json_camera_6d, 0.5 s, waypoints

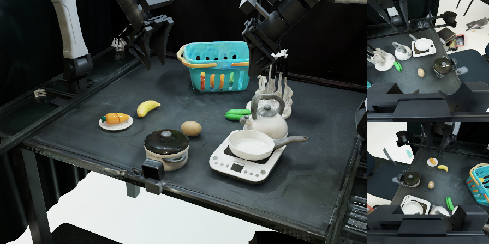R 176 -130 1108, -65 59 48, 20 -48 86, 50. L -77 -158 1184, 52 85 -6, -66 36 -65, 51. Camera 656, -1 -87 -49
{"right": {"position": [0.176, -0.130, 1.108], "rotation": [-0.737, -0.648, -0.191, 0.198, -0.478, 0.856], "gripper": 0.050}, "left": {"position": [-0.077, -0.158, 1.184], "rotation": [0.536, -0.380, -0.754, -0.663, 0.364, -0.654], "gripper": 0.051}}

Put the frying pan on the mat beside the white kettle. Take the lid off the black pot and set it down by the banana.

{"right": {"position": [0.237, -0.023, 1.096], "rotation": [-0.927, -0.295, -0.234, -0.062, -0.495, 0.867], "gripper": 0.050}, "left": {"position": [-0.078, -0.067, 1.132], "rotation": [0.542, -0.152, -0.827, -0.765, 0.319, -0.560], "gripper": 0.051}}
